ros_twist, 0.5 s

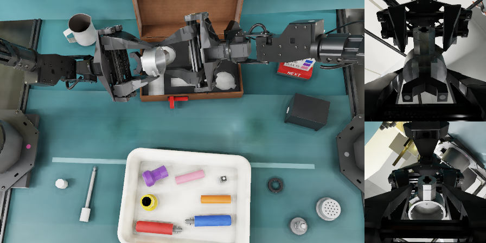R 166 44 198, 7 95 -31, -77 -14 -62, 43. L 140 69 224, -8 -94 32, 76 15 63, 54. Camera -159 -11 792, 30 3 -95, 2 -100 -2

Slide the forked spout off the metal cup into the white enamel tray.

right_twist: {linear: {x: 0.001, y: 0.000, z: 0.000}, angular: {x: -0.01, y: 0.00, z: -0.03}}
right_gripper: {position: 0.000}
left_twist: {linear: {x: -0.001, y: 0.000, z: -0.001}, angular: {x: -0.01, y: 0.00, z: 0.00}}
left_gripper: {position: 0.012}
